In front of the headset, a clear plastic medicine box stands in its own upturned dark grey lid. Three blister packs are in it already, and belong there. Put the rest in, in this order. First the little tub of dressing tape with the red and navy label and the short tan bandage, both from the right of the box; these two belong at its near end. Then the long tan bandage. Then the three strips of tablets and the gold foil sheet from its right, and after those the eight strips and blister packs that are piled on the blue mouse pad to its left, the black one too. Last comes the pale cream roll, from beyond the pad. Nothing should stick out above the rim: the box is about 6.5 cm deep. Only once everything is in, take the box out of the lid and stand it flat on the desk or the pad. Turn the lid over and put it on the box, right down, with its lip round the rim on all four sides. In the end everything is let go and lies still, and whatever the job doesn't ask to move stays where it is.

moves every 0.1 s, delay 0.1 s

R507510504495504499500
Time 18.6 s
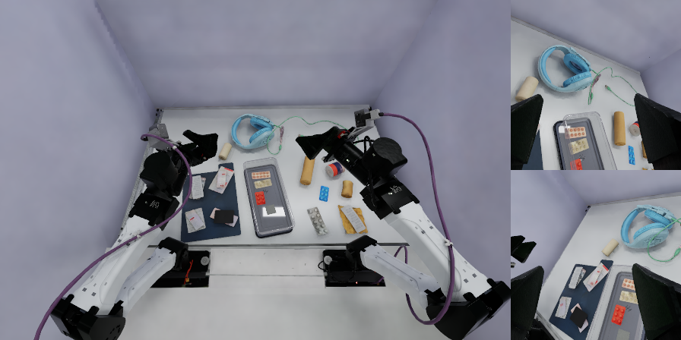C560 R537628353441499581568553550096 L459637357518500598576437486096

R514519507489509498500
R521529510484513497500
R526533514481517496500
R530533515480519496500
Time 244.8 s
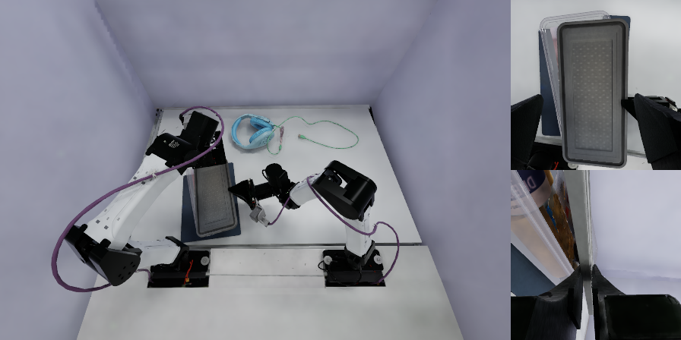C560 R474693337404518478481402503009 L455657350488576563598499521096

R505477498505497507492
R505478498505497507492
R502479498505497507492
R499481497505497506492
R497484497505497506492
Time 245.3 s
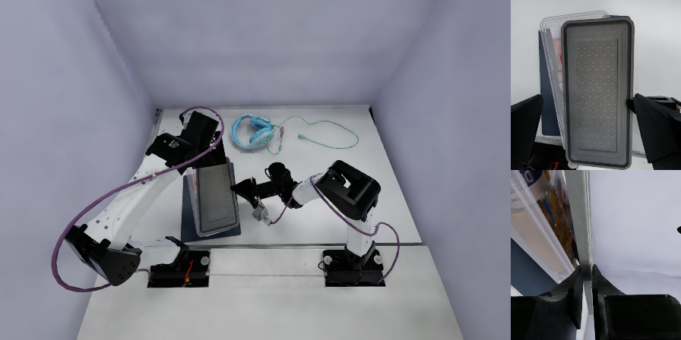C560 R476692337404517478482402503009 L455657350488576563598499521096

R497487496504497505492
R497492496503497503492
R498498495
R498501495
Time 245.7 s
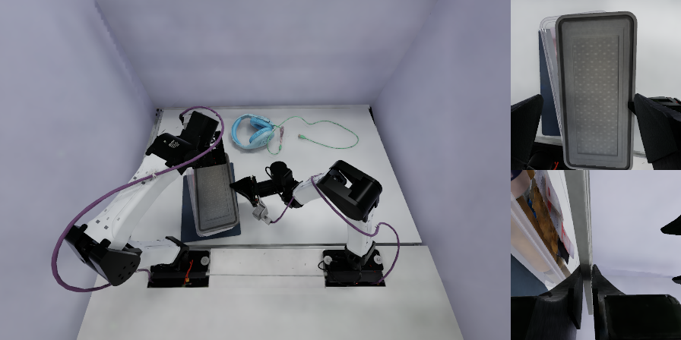C560 R476688338403513478487401499009 L455657350488576563598499521096

R498501496
R498501497
R499501498
hold
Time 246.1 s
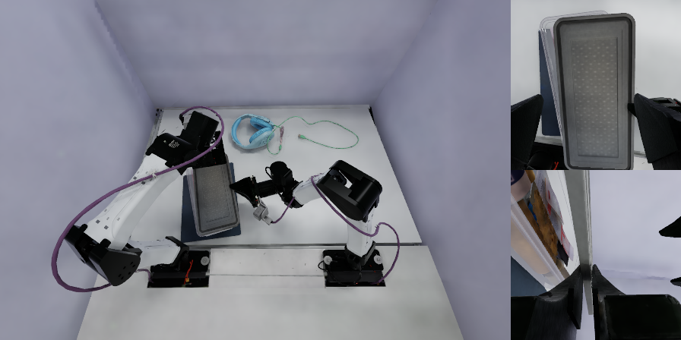C560 R476687337404512477488401498009 L455657350488576563598499521096

hold
hold
hold
hold
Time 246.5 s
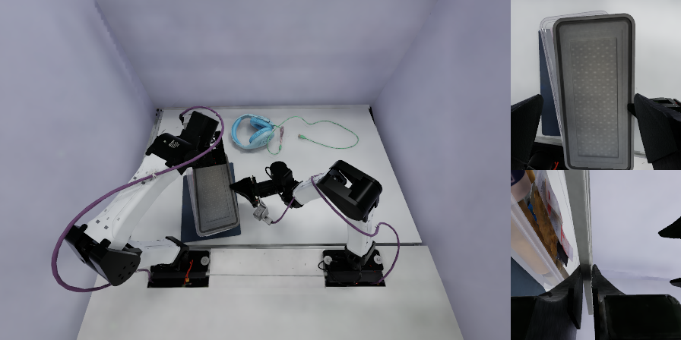C560 R476688337404513476488401498009 L455657350488576563598499521096

hold
hold
hold
hold
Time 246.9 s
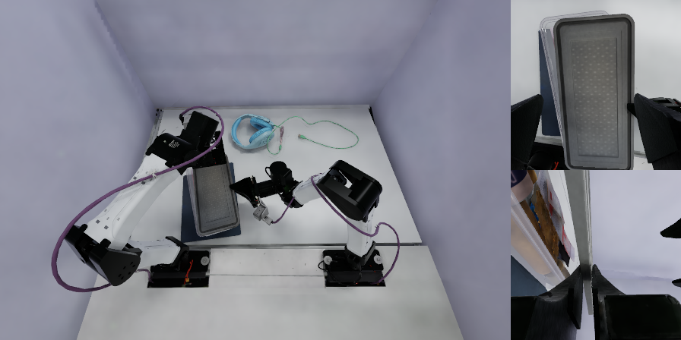C560 R476688337404513476487401499009 L455657350488576563598499521096

R494501503500498500492
R489502506500496500492
R489503506500496500492
R490512504498495499492
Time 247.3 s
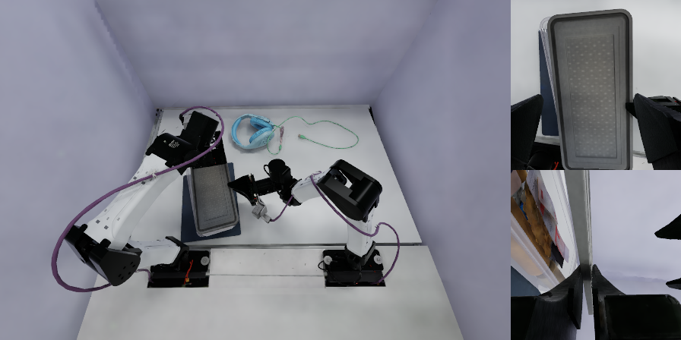C560 R474684338404511475489401496009 L455657350488576563598499521096

R493524501496495496492
R493527501495494495492
R494524502496495496492
R495522502497497497492
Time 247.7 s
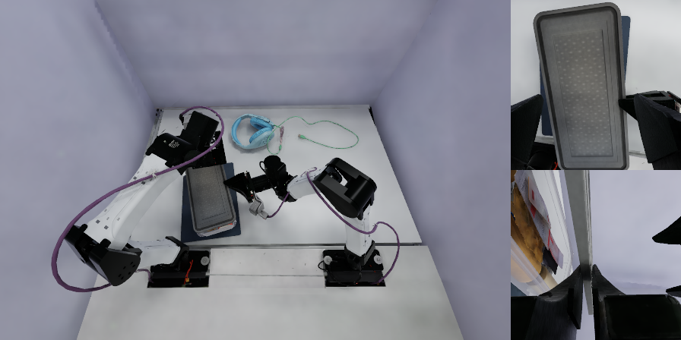C560 R470685339405511470490401495009 L455657350488576563598499521096

R496523503497498497492
R496525504497499496492
R498523503497499496492
R499520502497500497492
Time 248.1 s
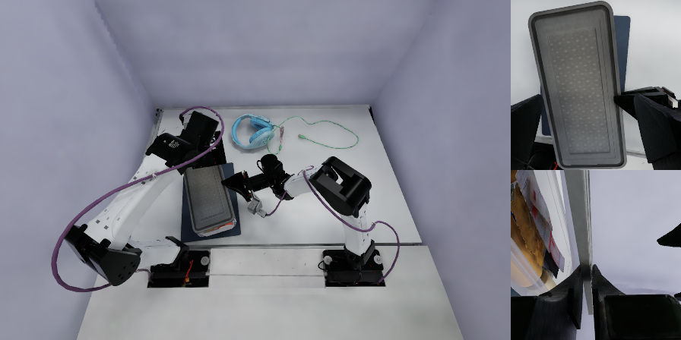C560 R468686340406511468490401495009 L455657350488576563598499521096

R501519500497500497492
R501519500497500497492
R501519500497500497492
R501519500497500497492
R501516500497500497492
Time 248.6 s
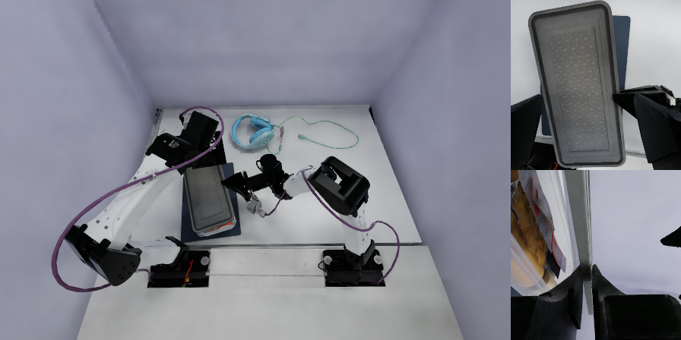C560 R468688340406512468489401496009 L455657350488576563598499521096

R501509500
R501502500
hold
hold
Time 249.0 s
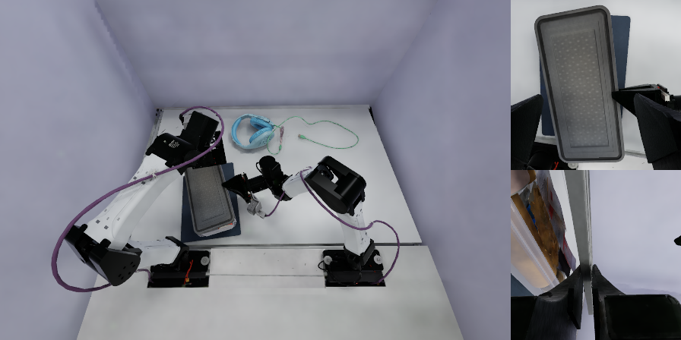C560 R468691340406513468487401498009 L455657350488576563598499521096

R502503501
R502505501
R502506501
R502508501
R501509501
R501508501
R501508501
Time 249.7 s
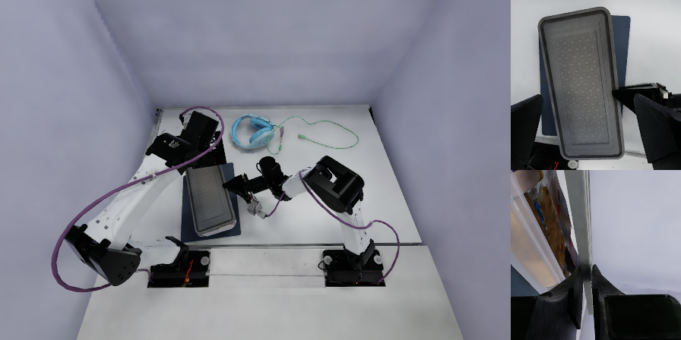C560 R469694341406514468486401499009 L455657350488576563598499521096

R501507500
R501509500
R501508500
R501506500
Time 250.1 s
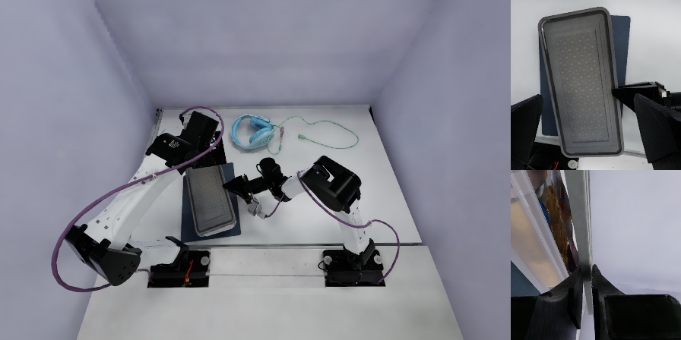C560 R469695341406513468487401497009 L455657350488576563598499521096

R501505500
R501505500
R501505500
R501505500
R501505500
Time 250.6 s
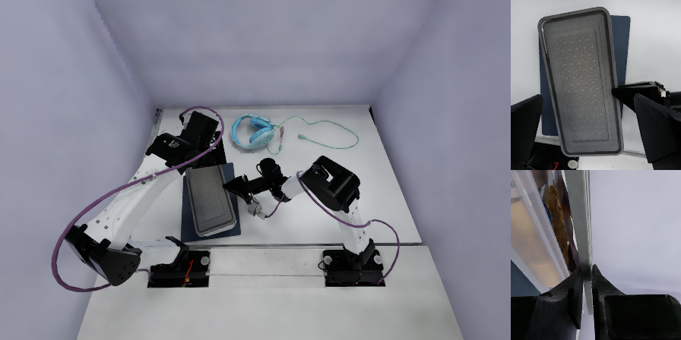C560 R468695341406512468488401497009 L455657350488576563598499521096

R502504500
R501504500
R501504500
R501504500
R501503500
R501503500
R501503500
R501503500
R501503500
R501503500
R501503500
R501503500
R501503499
R501503500
R501503500
R501503499
R501503499
R501503500
R501503499499500499514
R501504500499500499510
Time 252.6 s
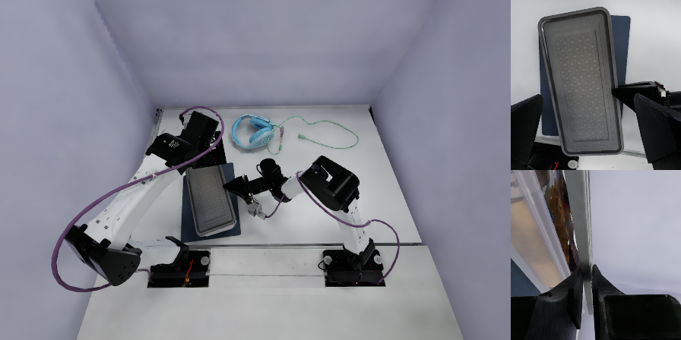C560 R469696341406512468488401497010 L455657350488576563598499521096

R506502501499500499509
R509498504
R514497505
R517496506
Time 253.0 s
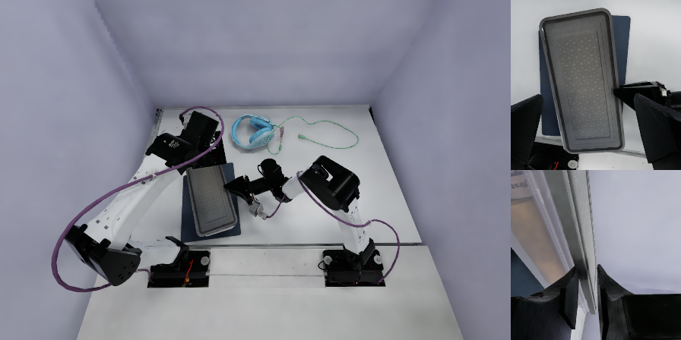C560 R470697341406513468486401499018 L455657350488576563598499521096

R519491506
R514478505506498506500
R510471503509496508500
R507466502510496509508
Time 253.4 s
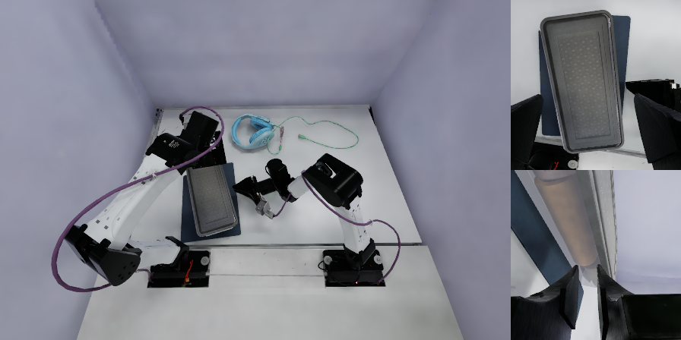C560 R478704344406517470479402508019 L455657350488576563598499521096

R504463502512495510508
R504464501512495510506
R504466501511495509500
R504468501511496508500
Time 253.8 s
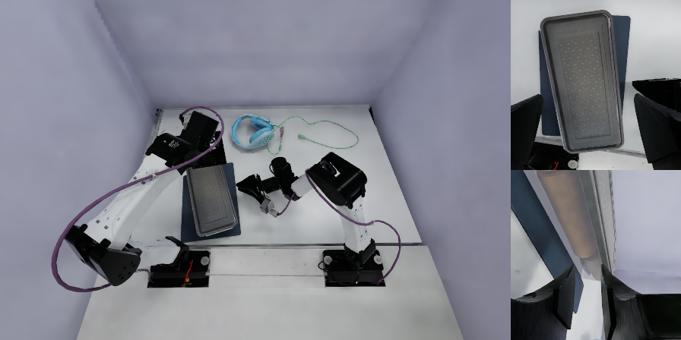C560 R481703345406517470480402508026 L455657350488576563598499521096

R503467501511496508500
R501467501511496509500
R499468500511496509500
R497470499511496508500
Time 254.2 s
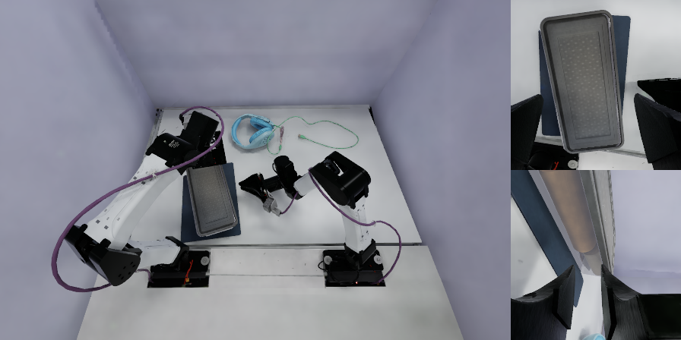C560 R484702346406516470480402508026 L455657350488576563598499521096

R495469498511495508500
R495469499511496509500
R494468499511496509500
R494468500512496509500
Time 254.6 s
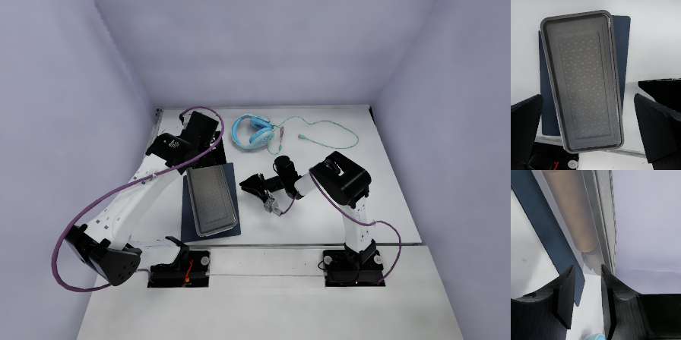C560 R484703345406517470480402508026 L455657350488576563598499521096

R495470500511496508500
R495476501509497507500
R496486501506498504500
R497495502503500502500
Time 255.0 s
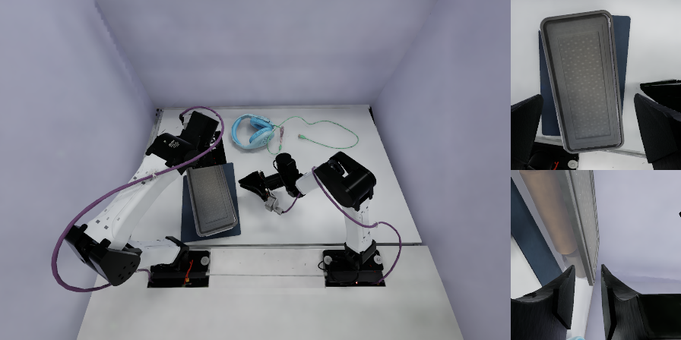C560 R484695345406513468486401500026 L455657350488576563598499521096

R498500502
R498502501
R499503501
R499503502
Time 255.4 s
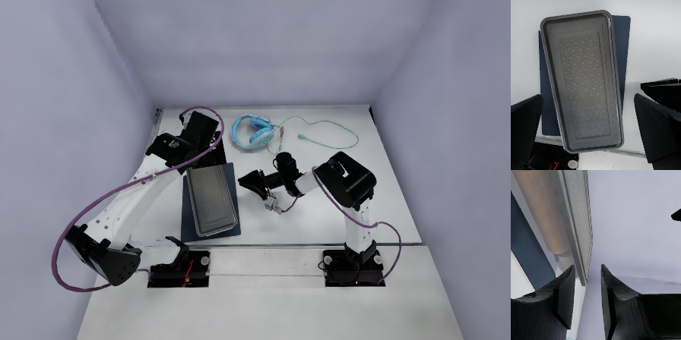C560 R483694345406512468488401497026 L455657350488576563598499521096

R500504502
R500504502
R500504501
R500504501
R500504501
R500504501
R501504501
R501504500
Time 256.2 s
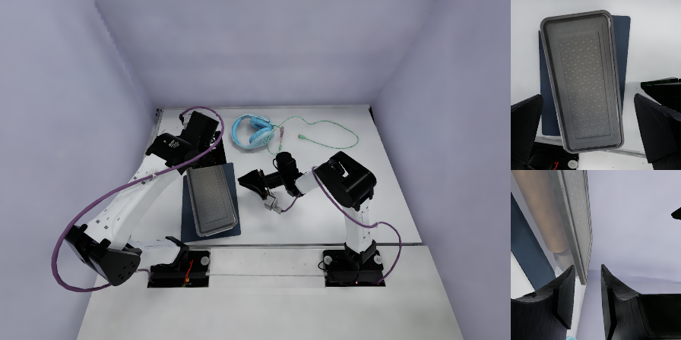C560 R483694346406512469488401497026 L455657350488576563598499521096

R501503500
R500503499
R500503499
R496509498499499500487
R491516497499500500487
R487520496500500500477
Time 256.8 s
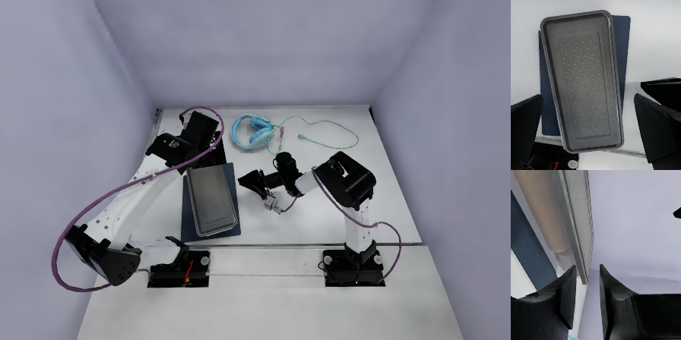C560 R483695346406512469488401498019 L455657350488576563598499521096

R484516495501500501486
R486506496503499502493
R488498498503499503500
R489495499503500503500
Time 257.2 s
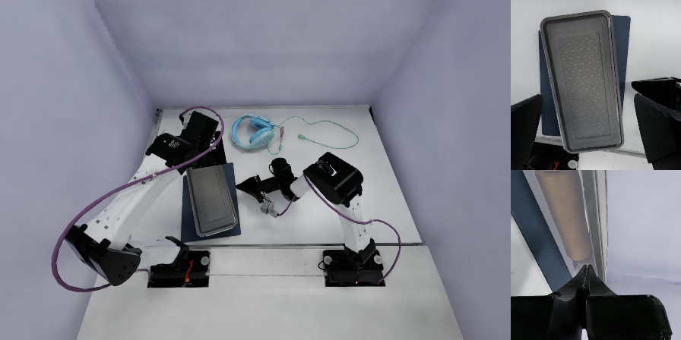C560 R480702345406513468486401501000 L455657350488576563598499521096

R489495498503500502500
R488496496
R488497495
R488497496
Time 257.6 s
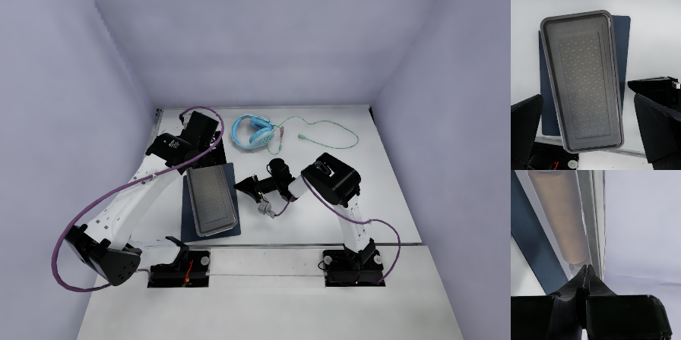C560 R477702344406513469487401499000 L455657350488576563598499521096

R488498496
R488498496
R491498497
R494497498
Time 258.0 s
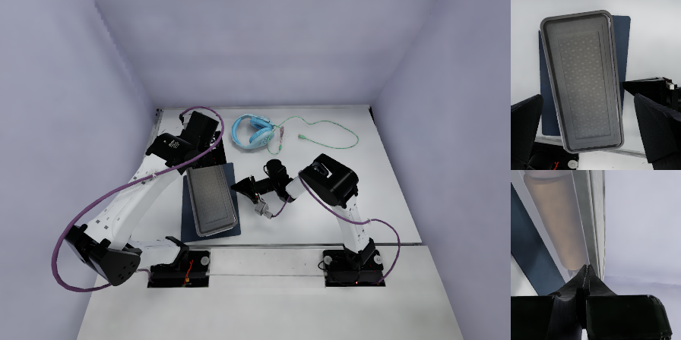C560 R475702343406513469486401499000 L455657350488576563598499521096

R496497499
R497496499
R497496499
R497496498
R497497499
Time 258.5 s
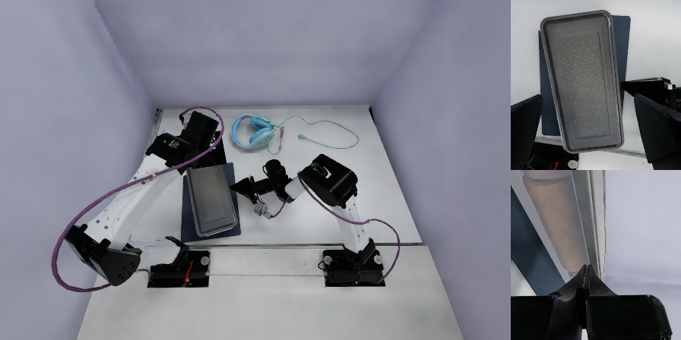C560 R474702343406513469486401499000 L455657350488576563598499521096

R497498498
hold
hold
hold
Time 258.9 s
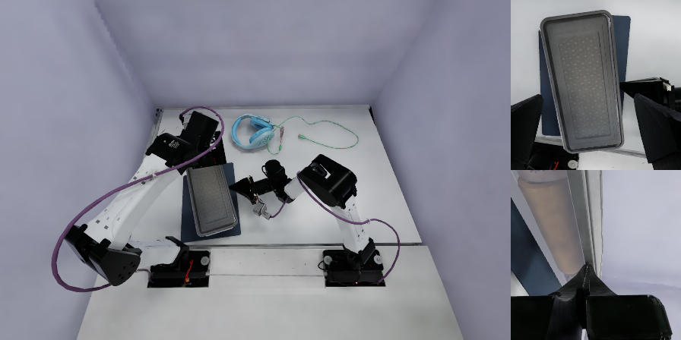C560 R473701343406513469488401498000 L455657350488576563598499521096

hold
R500501500
R499501500
R497500499
R496500499
R497499499
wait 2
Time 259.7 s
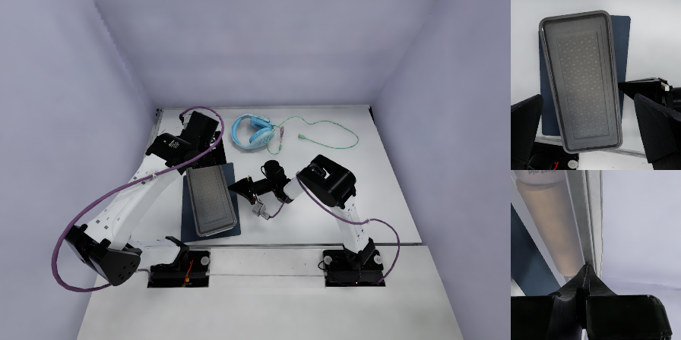C560 R473701343406513469488401498000 L455657350488576563598499521096

hold
R508498503500500500514
R517496506500500500506
R527492508500500500523
R532489507499499500514
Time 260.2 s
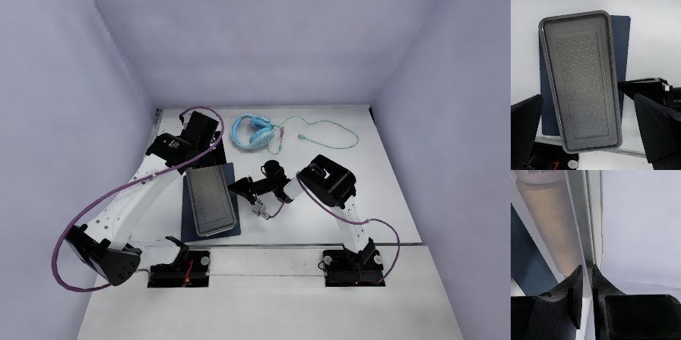C560 R473701343406513469487401498010 L455657350488576563598499521096

R533485507500498500515
R526480503501497501500
R521482499502496501517
R519487496500496501516
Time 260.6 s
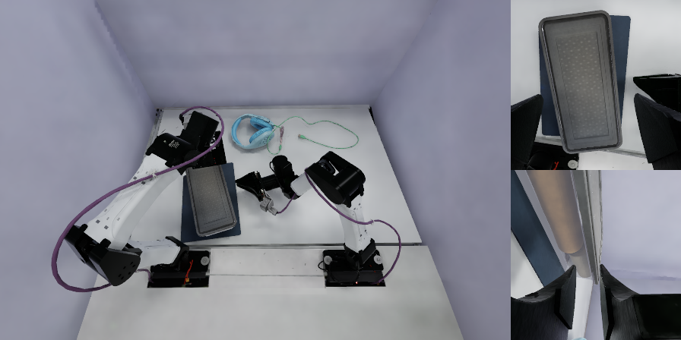C560 R481699347405513471487401498026 L455657350488576563598499521096

R518491496500497500512
R518492496
R517490497
R516488497500497501500
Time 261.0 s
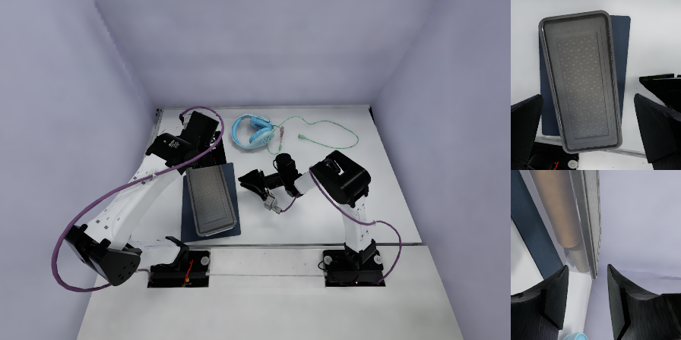C560 R484698348405513470487401499040 L455657350488576563598499521096

R516488497500497501500
R514490496
R512492494
R509492494
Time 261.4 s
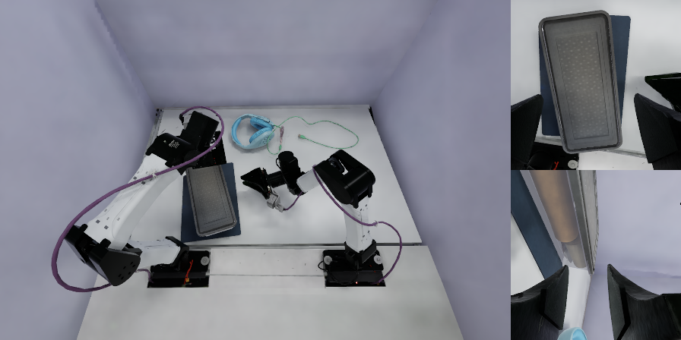C560 R486697349405513470487401498040 L455657350488576563598499521096

R508493494
R508493494
R508492494
R507493495
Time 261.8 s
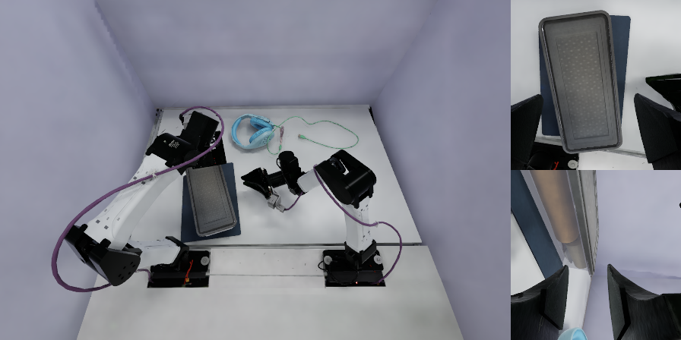C560 R487696348406513469487401498040 L455657350488576563598499521096

R504495497
R502500498
R501503499
R501503500
